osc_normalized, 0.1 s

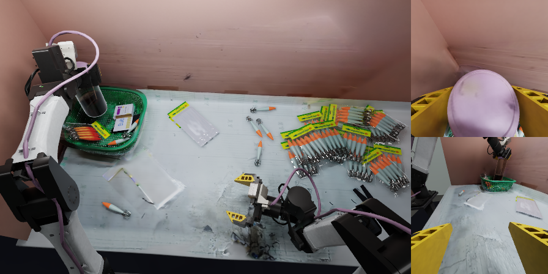R 254 -29 95, 26 96 -14, 97 -25 7, 94. L 591 488 239, 82 25 -51, 27 -96 -5, 87. Camera 42 46 804, 50 3 -86, 5 -100 0

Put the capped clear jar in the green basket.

[0.000, 0.000, 0.000, 0.000, 0.000, 0.000, -1.00, -0.005, -0.005, -0.020, 0.000, 0.014, 0.012, -0.50]
